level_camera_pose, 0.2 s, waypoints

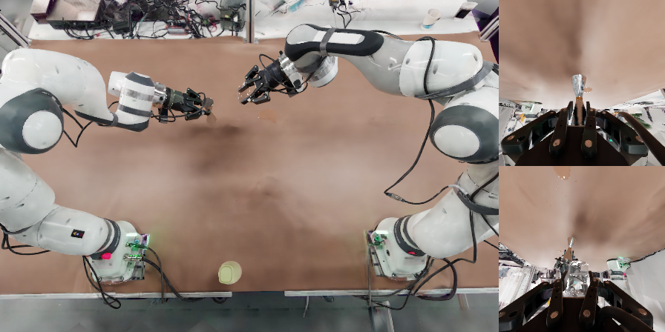R -27 787 553, -80 57 -19, 26 5 -96, 44. L -176 908 575, 81 58 6, -8 1 100, 29. Camera 1047, 0 94 34, 100 0 0
R493697388420557481526505404044 L456727394581558506492501600029

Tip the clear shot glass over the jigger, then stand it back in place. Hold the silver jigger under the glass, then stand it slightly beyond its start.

R508696388420557480523499403004 L433724396582557506493499600000
